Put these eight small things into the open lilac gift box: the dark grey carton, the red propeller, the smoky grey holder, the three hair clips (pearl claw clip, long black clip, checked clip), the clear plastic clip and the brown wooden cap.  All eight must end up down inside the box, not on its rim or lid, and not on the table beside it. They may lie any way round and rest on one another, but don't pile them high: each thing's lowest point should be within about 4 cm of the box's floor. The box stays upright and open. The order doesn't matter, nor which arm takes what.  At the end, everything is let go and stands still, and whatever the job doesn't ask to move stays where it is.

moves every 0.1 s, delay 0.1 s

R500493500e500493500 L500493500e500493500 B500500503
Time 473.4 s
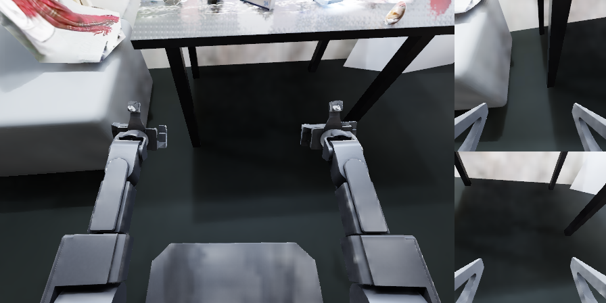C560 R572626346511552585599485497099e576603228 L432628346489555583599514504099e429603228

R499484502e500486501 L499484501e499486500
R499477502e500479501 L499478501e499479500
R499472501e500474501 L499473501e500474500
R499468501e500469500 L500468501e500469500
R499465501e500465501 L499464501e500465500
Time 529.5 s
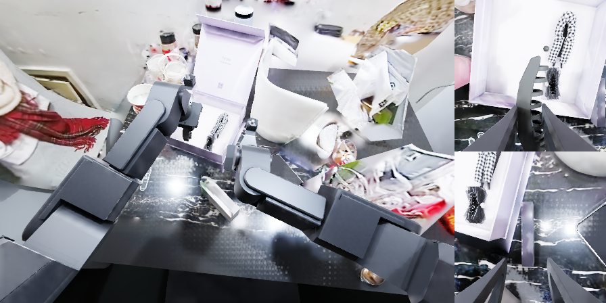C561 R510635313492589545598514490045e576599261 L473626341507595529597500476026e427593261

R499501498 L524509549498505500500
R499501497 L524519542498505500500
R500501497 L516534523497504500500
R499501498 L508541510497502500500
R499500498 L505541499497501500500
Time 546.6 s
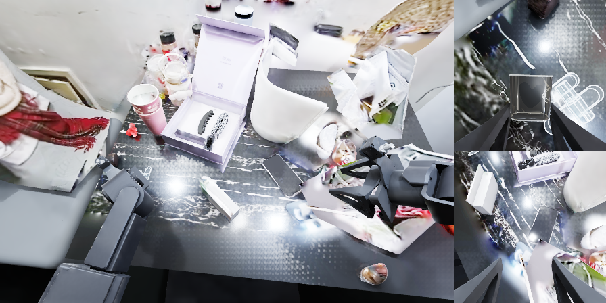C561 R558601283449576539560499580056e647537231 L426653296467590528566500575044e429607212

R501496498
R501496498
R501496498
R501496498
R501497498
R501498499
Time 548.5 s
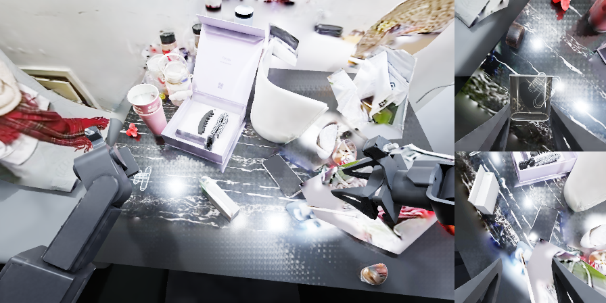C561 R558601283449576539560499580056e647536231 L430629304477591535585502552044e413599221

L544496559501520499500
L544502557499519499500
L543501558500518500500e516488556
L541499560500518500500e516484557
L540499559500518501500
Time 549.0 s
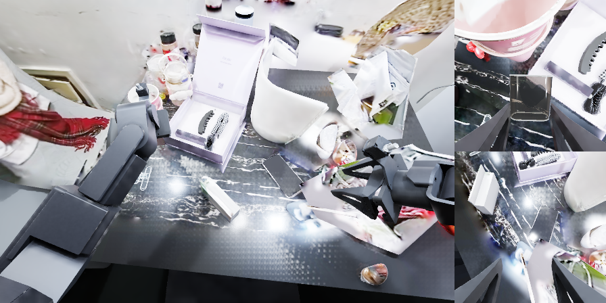C561 R558600283449576539560499580056e647536231 L450626335492590542598500519044e419596248

L539501555500516500500
L539503551499517500500
L534505547499516501500
L530505545499515501500
L524517534498514501500
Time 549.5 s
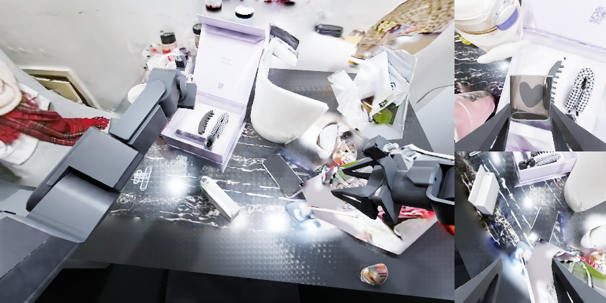C561 R558600283449576539560499580056e647536231 L468626362506590544599500487044e428586271

L518528525498513501500
L507539509497511501500
L500542499497509501500
L499535496498505501500
L501529496
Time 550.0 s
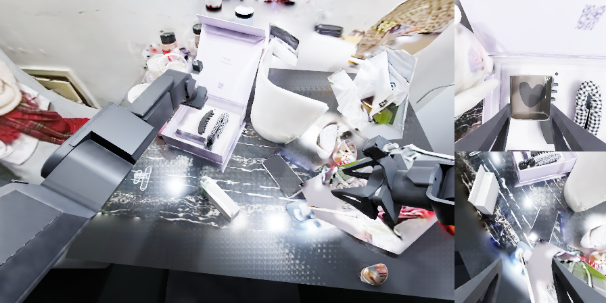C561 R558600283449576539560499580056e647536231 L473640371514590541594500467044e434579281

L507519499
L508514501
L505507502
L503503501
L505499502
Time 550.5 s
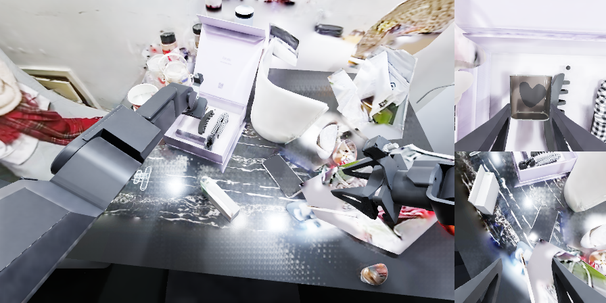C561 R558600283449576539560499580056e647536231 L472649370514591540594500467044e437579283

L506498501
L507496502
L507496502
L507495502
L507495502
L507495502
L507495502
L507495503
L507495502
L507495502
L508495502
L508495502
L508495502
L508495502
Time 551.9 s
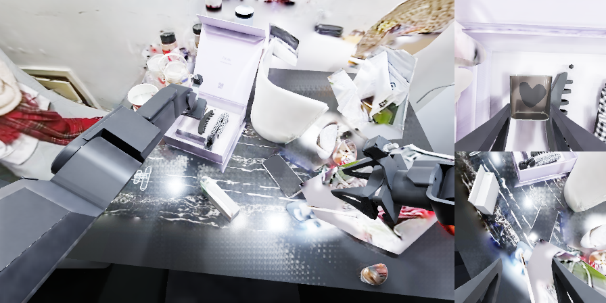C561 R558600283449576539560499580056e647536231 L472650370514591539594500467044e438579283

L507496502
L504497502
L502497502
L501497501
L501497501
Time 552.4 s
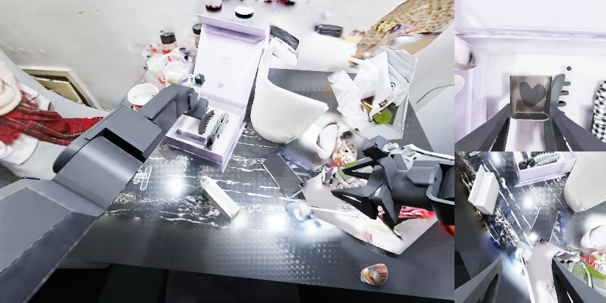C561 R558600283449576539560499580056e647536231 L473650370514591540594500466044e438579283

L501498501
L501498501
L500498501
L501498501
L500498501
L501498501500501500514
L501498501501501500512
L500497501501500500509
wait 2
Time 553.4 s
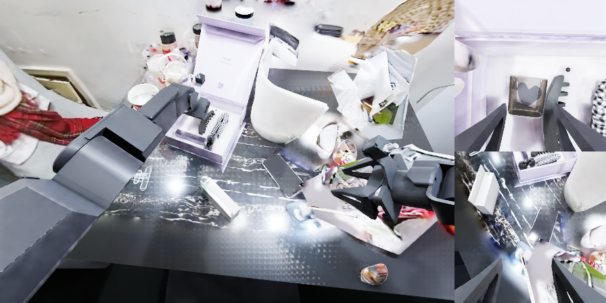C561 R558600283449576539560499580056e647536231 L474649370515590540594500465055e438579283

hold
hold
hold
L500492500
L500485500
L502467501500506500500
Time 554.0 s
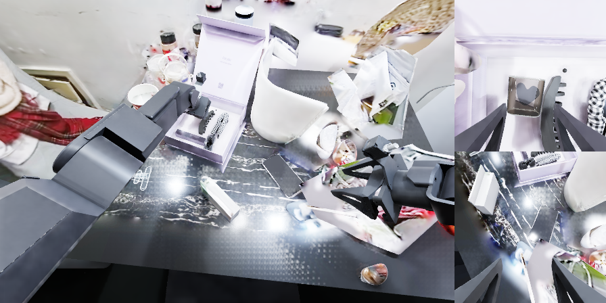C561 R558600283449576539560499580056e647536231 L475647370515591540594500465055e437579283

L497455500500511500500
L488449489501518501500
L485449476501524502500
L479466458502523502500
L475488440501520502500
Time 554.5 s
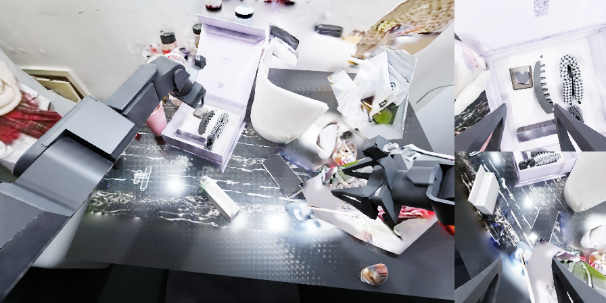C561 R558600283449576539560499580056e647536231 L472627363523592532580502440055e423576279

L472507427498520501500
L469507430498520502500
L463502444500520503500
L462501450500522502500
L459506457499521502494
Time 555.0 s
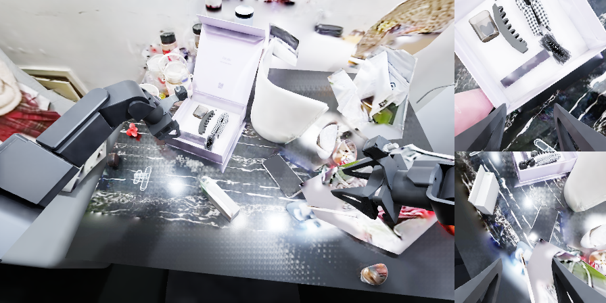C561 R558600283449576539560499580056e647536231 L458627333530593521552503415055e401576260

L457512460497520503494e472482478
L458513467497518504493
L459513474498515503500
L458512479497512503500
L460511480497510503500
